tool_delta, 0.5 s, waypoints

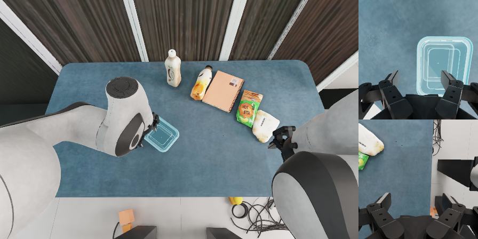R 241 467 85, 1 100 -1, 0 -1 -100, 85. L -139 644 226, -2 100 0, 61 2 79, 69. Camera 767, -2 91 42, 100 2 0

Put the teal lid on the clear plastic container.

L494497461498498501516
